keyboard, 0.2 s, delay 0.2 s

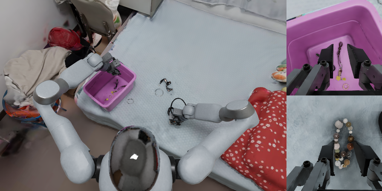R 269 1325 384, -17 98 3, 20 0 98, 30. L -152 1100 695, 42 86 28, 53 2 -85, 23. Camera 1337, 2 91 42, 100 -2 0

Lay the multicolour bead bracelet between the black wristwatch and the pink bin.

R> a15 r16 w8 e5 x6
